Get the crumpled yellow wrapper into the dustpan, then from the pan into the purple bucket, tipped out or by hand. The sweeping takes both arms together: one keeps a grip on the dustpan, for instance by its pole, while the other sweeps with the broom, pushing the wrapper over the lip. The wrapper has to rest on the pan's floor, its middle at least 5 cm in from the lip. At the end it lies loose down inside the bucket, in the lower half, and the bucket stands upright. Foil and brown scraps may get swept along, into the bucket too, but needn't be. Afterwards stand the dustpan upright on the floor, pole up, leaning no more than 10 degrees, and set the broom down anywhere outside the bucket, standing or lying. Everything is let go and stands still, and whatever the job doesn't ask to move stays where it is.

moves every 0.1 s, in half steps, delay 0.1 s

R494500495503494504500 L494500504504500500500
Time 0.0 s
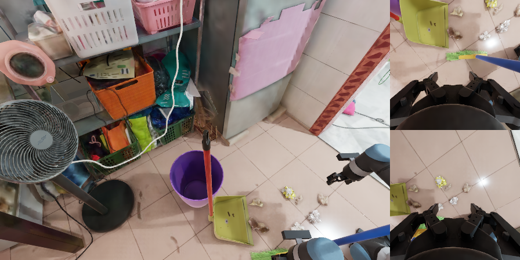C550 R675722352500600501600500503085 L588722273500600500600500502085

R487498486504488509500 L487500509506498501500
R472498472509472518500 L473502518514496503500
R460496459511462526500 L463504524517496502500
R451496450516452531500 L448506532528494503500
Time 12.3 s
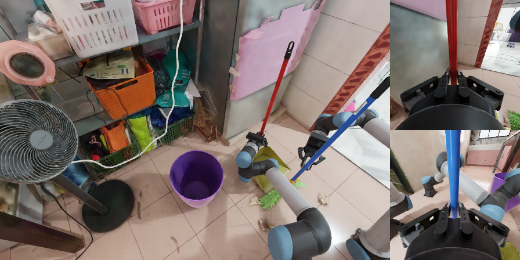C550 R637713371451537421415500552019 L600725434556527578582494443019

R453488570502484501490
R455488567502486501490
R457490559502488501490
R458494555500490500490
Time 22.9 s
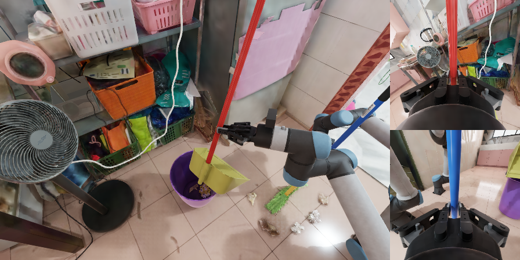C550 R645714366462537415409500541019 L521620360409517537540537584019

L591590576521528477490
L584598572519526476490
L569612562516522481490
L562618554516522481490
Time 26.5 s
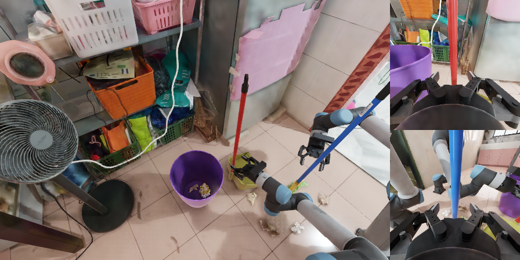C550 R646715370463537415408500540082 L555726387442528576578494562081

R540498592 L562494422
R541498591 L562494422
R531500572 L549494440
R524500550 L536494456
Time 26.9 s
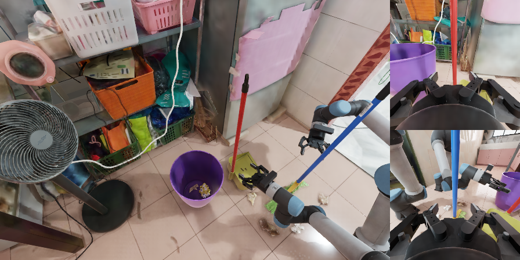C550 R653714385463538415409500540085 L565726374442528576578494562085

R511500523 L518494482
R505498512 L511496492
L502496501
L503496499
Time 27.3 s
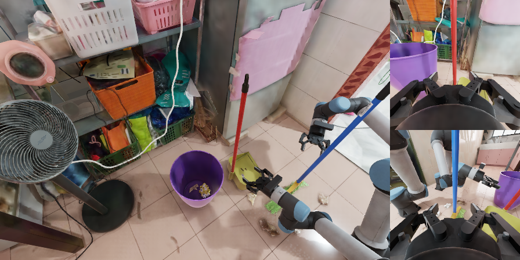C550 R655714389463538415409500540085 L568726370442527577578494562085

L503496499
hold
hold
hold
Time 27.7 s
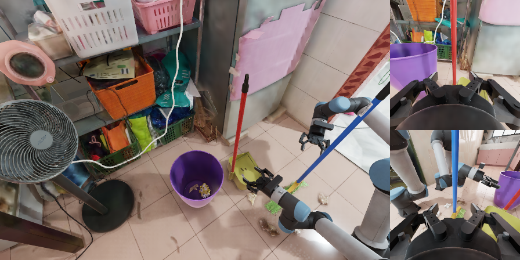C550 R655714389463538415409500540085 L569726370442527577578494562085

hold
hold
hold
hold
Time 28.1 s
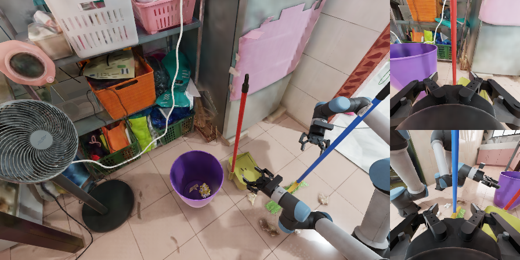C550 R655714389463538415408500540085 L569725370442527577578494562085

hold
hold
hold
hold
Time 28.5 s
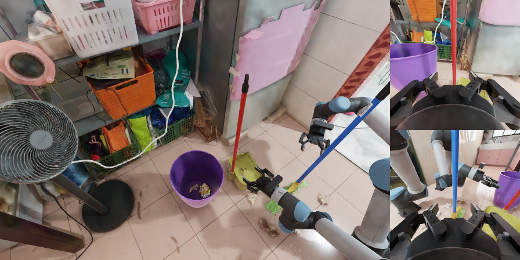C550 R655714389463538415408500540085 L569725370442527577578494562085

hold
hold
hold
hold
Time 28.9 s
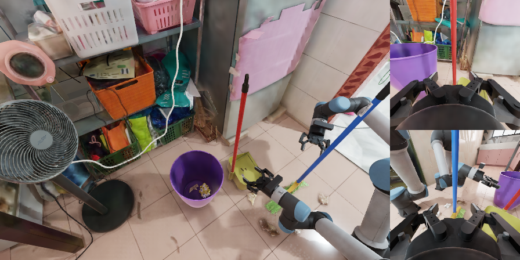C550 R655714389463538415408500540085 L569725370442527577578494562085

done
